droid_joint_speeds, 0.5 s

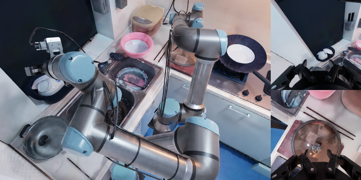R joints -154 -118 -83 -69 90 82, 176 -867 329, 0 -1 -100, 56 -83 0, 75. L joints -69 -52 -98 -69 70 -138, 393 127 813, 81 -6 -59, -33 -87 -36, 88. Camera -127 299 1315, 32 -46 -83, -82 -57 0

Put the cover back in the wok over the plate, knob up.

[0.01, -0.04, -0.07, 0.11, 0.00, 0.01, 0.14, 0.00, 0.00, 0.00, 0.00, 0.00, 0.00, 0.00]
